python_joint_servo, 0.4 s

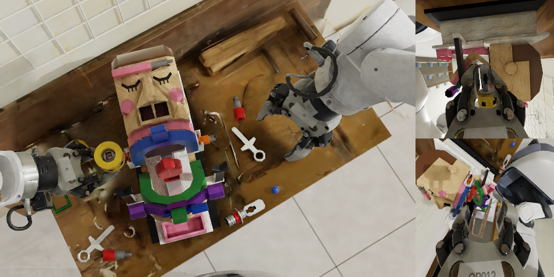R joints 14 -33 -34 -109 121 52 -8, 363 -154 320, -2 42 -91, -83 -52 -22, 64. L joints 33 -55 17 -61 -120 33 -27, 414 116 167, 4 -78 -63, 100 0 8, 22. Camera 175 1 1114, 25 -6 -97, -25 -97 0
right.servo_j([0.245, -0.571, -0.588, -1.899, 2.107, 0.913, -0.137])
right.gripper.move(0.064)
left.servo_j([0.574, -0.957, 0.296, -1.073, -2.094, 0.572, -0.478])
left.gripper.move(0.022)

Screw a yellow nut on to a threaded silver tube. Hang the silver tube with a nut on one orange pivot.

left.servo_j([0.576, -0.968, 0.292, -1.076, -2.105, 0.568, -0.464])
left.gripper.move(0.008)
